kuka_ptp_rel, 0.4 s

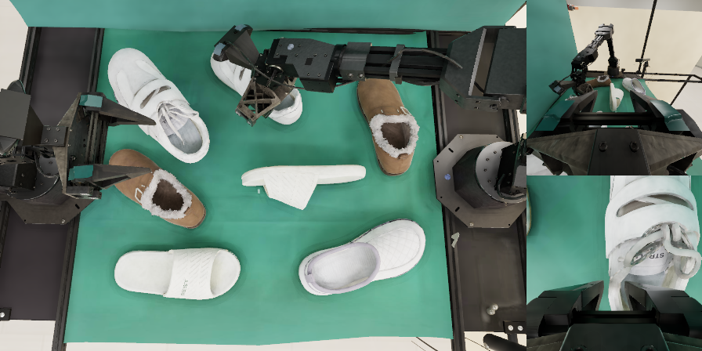R joints -18 29 -5 -1 59 22, 157 6 63, 5 11 -99, 76 -65 -3, 24. L joints 0 -56 73 -3 -13 0, 0 186 275, -1 -100 -6, -100 1 4, 69. Camera -149 10 767, 21 0 -98, 1 -100 0

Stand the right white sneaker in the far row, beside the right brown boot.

R: PTP_REL {A1 0.07, A2 -0.74, A3 -0.98, A4 -0.04, A5 1.82, A6 0.07}
R: GRIP(0.0)
